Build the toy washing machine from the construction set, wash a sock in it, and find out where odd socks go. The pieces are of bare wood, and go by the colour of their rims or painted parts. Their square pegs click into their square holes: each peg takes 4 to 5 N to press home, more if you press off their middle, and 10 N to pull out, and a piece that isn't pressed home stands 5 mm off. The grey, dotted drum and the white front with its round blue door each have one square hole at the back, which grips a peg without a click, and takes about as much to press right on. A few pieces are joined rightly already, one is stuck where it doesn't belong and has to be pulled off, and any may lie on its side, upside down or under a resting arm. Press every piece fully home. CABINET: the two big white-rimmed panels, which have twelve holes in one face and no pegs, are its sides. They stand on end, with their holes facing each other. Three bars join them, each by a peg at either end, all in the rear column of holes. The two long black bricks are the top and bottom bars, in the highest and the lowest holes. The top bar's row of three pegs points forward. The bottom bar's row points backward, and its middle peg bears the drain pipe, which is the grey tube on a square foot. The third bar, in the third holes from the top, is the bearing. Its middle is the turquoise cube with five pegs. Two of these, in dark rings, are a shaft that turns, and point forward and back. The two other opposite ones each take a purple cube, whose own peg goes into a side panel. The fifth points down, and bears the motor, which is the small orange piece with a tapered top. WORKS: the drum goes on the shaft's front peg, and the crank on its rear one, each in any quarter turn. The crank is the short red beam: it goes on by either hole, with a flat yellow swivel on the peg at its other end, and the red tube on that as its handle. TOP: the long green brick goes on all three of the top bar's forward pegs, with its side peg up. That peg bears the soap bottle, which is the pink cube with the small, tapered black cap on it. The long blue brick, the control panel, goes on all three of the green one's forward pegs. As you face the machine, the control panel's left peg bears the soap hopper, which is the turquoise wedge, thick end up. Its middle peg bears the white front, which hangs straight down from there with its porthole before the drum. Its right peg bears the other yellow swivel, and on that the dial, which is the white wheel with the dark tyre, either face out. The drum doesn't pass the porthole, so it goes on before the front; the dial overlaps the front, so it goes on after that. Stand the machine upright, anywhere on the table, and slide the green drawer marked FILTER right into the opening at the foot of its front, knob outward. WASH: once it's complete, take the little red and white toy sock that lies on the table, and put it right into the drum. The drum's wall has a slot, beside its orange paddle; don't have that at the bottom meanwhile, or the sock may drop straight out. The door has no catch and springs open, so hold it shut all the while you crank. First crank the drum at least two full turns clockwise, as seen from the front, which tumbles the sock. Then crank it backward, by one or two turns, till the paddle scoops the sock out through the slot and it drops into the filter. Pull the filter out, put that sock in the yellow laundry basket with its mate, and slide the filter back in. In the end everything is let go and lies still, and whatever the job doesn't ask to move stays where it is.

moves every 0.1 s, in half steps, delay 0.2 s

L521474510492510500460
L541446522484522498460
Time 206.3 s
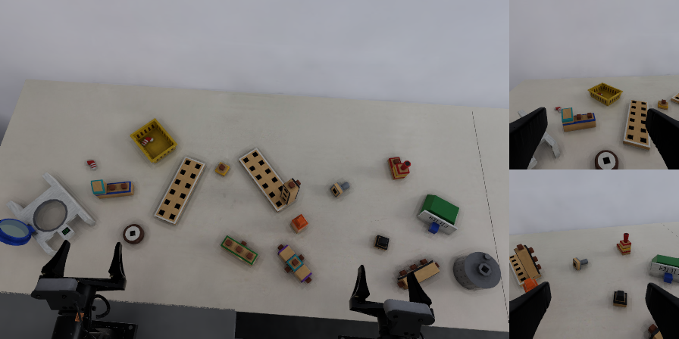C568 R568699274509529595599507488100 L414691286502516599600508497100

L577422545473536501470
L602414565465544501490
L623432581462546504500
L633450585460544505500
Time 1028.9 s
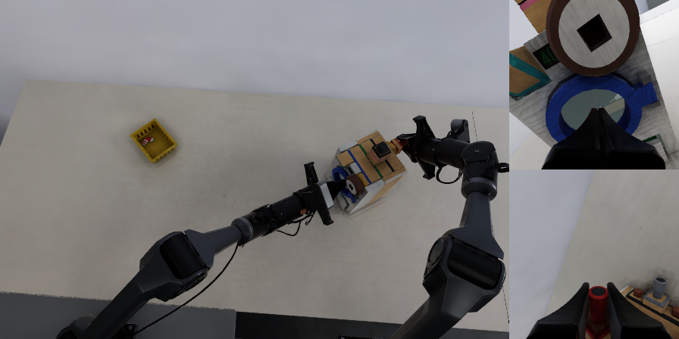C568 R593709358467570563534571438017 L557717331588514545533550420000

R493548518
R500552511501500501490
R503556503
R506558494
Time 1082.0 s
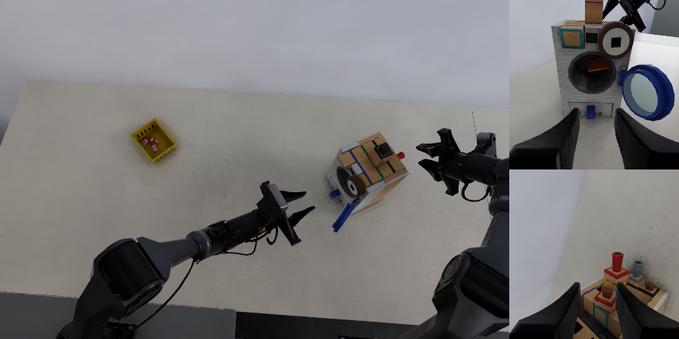C568 R600701344466571562533571437036 L532712316587523543544500410035

R501494499 L496506507
R501494499 L494504508
R501496499 L494504508
R501496499 L496504507
R500496500 L496504507
R500496500 L496504507
R500496500 L494506508
R501496499 L496504507
R501496499 L496504507
R500496500 L496504507
L497504506
R501496499 L496504507
L496504507
L497504506
L497504506
L497504506
L496504504
L497504506
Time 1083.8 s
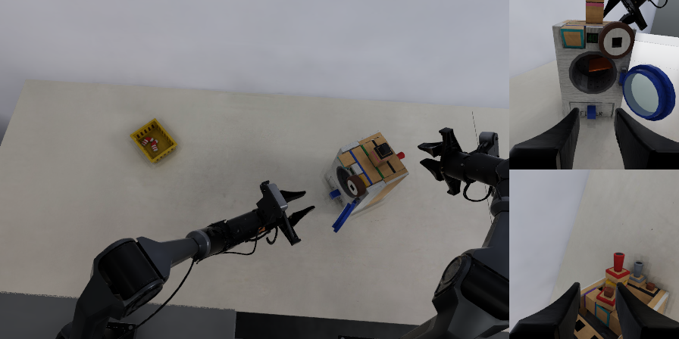C568 R601700344466570562533571438036 L531712316587523543544500410035

L497504506
L496504504
L496504504
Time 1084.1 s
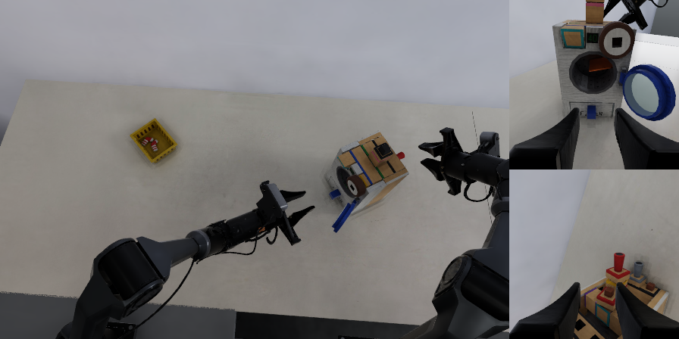C568 R601699343466570563533571438036 L531712316587523543544500410035

done
